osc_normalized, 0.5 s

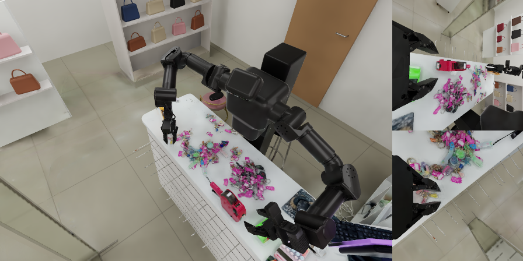R 303 -329 29, 16 15 -98, 71 -70 1, 33. L 361 342 137, -6 -70 -71, -100 8 0, 79. Camera 808 438 1177, -46 -47 -75, -73 69 0

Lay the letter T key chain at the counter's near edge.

[0.014, 0.010, -0.056, 0.001, 0.012, 0.000, 1.00, 0.000, 0.000, 0.000, 0.000, 0.000, 0.000, -0.56]
